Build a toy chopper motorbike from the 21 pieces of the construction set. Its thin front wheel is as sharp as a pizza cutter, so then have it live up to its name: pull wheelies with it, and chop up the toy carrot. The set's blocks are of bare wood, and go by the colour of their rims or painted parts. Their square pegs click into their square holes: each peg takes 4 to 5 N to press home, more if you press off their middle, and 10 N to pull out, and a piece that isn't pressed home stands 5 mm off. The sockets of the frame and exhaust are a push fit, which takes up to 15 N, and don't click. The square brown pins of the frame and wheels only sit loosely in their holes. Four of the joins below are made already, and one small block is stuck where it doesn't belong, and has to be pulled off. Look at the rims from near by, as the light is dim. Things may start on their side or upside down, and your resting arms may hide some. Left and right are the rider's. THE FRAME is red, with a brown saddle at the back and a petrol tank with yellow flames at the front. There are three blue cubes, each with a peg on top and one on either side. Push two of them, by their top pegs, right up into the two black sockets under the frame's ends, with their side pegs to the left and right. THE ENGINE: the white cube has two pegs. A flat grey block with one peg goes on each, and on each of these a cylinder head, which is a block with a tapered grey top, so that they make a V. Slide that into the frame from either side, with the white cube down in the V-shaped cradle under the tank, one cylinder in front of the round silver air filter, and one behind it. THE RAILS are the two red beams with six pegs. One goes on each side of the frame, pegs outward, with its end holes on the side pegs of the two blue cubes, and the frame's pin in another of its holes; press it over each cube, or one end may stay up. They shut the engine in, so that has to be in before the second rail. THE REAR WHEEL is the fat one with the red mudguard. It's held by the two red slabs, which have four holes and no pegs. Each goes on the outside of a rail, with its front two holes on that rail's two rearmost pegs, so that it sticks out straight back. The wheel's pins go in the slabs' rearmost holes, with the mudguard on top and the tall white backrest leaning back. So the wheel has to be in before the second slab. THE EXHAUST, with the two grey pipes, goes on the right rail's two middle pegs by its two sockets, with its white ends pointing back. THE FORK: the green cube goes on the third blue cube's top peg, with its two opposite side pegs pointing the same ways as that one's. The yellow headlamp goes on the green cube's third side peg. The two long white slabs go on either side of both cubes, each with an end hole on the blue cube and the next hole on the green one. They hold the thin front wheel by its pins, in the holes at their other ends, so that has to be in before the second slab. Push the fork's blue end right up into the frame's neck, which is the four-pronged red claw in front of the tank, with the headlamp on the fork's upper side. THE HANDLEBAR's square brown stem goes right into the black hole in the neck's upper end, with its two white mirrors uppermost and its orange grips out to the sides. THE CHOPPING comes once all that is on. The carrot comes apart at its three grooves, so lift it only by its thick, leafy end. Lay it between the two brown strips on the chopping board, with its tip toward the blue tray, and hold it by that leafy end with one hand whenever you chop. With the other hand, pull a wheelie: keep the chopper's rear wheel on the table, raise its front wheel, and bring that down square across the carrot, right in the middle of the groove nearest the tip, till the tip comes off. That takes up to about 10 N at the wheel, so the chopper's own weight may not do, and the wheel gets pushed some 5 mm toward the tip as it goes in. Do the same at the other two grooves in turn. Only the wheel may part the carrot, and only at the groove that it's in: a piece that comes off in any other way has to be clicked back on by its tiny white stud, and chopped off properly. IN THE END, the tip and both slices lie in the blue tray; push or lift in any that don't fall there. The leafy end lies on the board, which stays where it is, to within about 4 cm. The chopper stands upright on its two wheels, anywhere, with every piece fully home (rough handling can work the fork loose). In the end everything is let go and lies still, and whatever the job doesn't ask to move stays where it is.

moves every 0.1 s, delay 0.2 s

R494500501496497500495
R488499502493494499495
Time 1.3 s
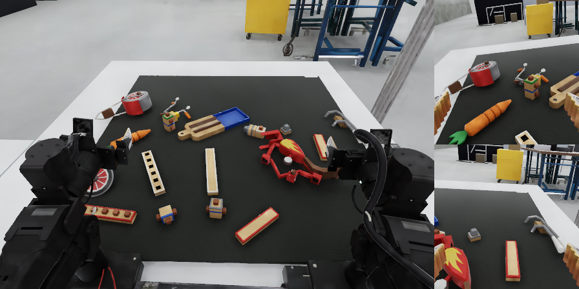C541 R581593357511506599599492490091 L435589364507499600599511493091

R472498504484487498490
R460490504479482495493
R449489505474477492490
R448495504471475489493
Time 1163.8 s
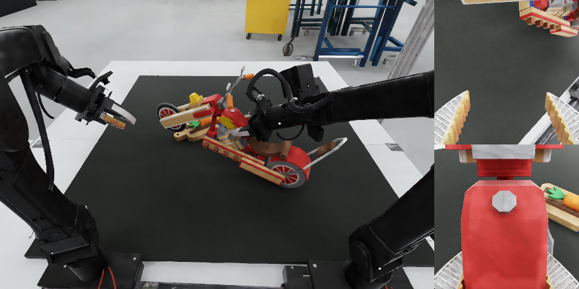C541 R512598377423551538540493591042 L445585367568571517570444455060

R483510483497483499490 L503500487492500497500
R484510484496483499490 L503500489494501497500
R485509485496485500490 L503500492495501498500
R486509486495486500490 L502500494496501498500
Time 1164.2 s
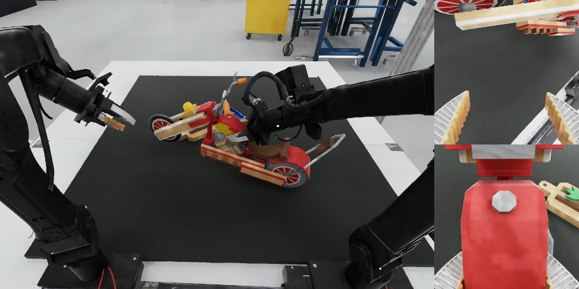C541 R510600375422554531532491594042 L445585365569571515569442457060

R487507488496489501490 L502500495496500498500
R488506489496490502490 L502500496497500498500
R488506491495491503490 L502500497497500498500
R489505491495491503490 L502500497497500498500
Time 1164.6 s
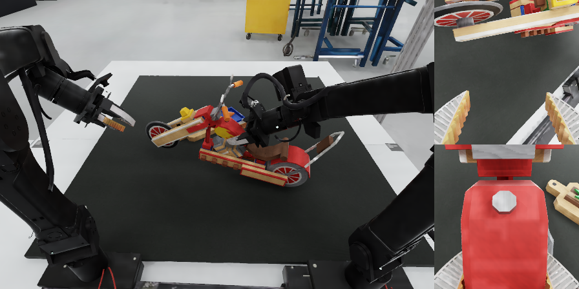C541 R509601373422556527526491596042 L445585364569571514569441457060

R489505491495491503490 L502500497497500498500
R489505492495492503490 L502500497497500498500
R489506492495492503490 L502500497497500498500
R490506492495492502490 L502501497497500499500
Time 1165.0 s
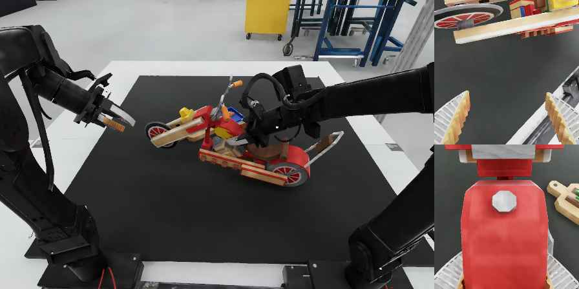C541 R509601373421556527526491596042 L445585364569571514569441458060

R490506492495492502490 L501501498
R489506492495492503490
R489506492495492503490
R489505492495492503490
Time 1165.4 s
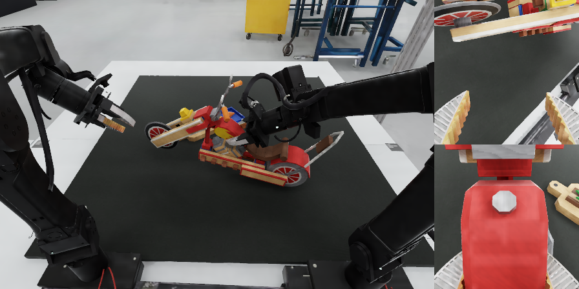C541 R509601373421556527526491596042 L446585364569571513569440458060

R489505492495492503490
R490506493495493502490
R491506493495493502490
R491508494495494501490
R491510495495494500490
R491512495494495498490
R491515496494495497490
R492517497493496496490
R493519499493496495490
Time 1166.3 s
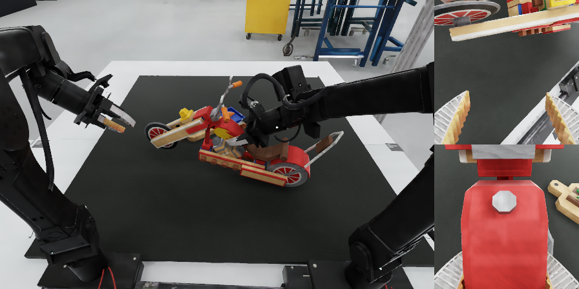C541 R509601372422557526526491596042 L446585364570571512568440459060

R493520499493496495490
R492520498493495495490
R492518496493495496490
R491518495493495497490
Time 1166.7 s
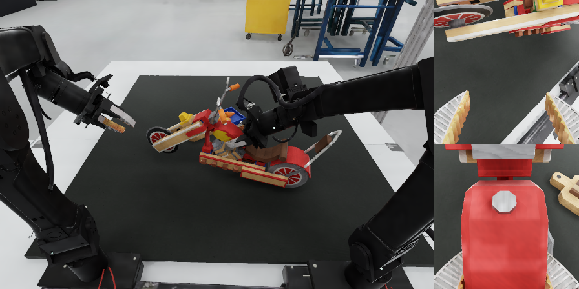C541 R509604373424560525526493596042 L446585364570571512568440459060

R491518495492495497490
R491518495492495497490
R491518495492495496490
R492517494493495497490
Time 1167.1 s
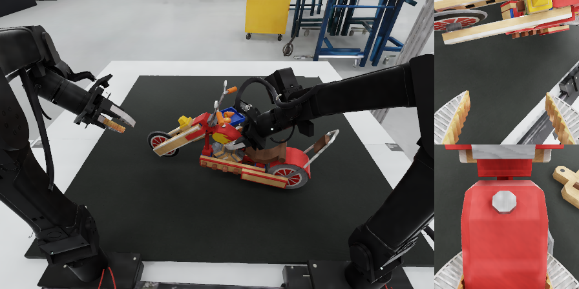C541 R508606374426563523526494597042 L446585364570571512568440459060

R493516494493495497490
R494515494493495498490
R494514494494495498490
R494513493494495499490
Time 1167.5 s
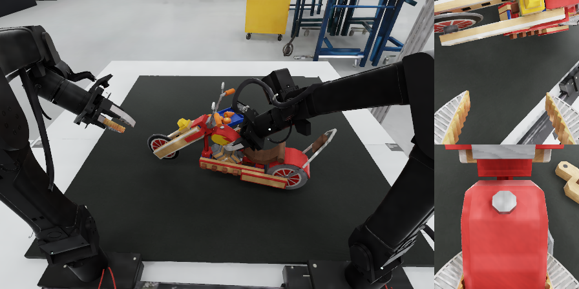C541 R508607374427564523525495597042 L446585364570571512568440459060

R494512493494495499490
R494512493494495499490
R494512493494495499490
R493512493494495499490
R493512493494495499490
R494511493494495499490
R495509493495496500490
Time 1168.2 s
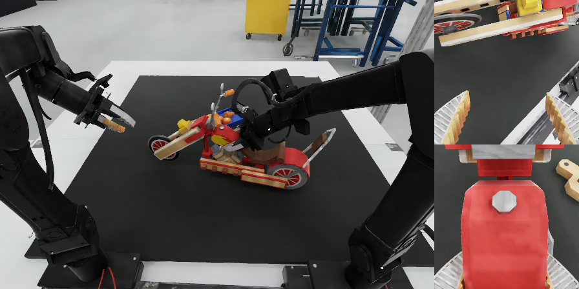C541 R507608374427565522525495597042 L446585364570571512568440459060

R495508494495496500490
R495507494495496500490
R495507494495496500490
R495507494495496500490
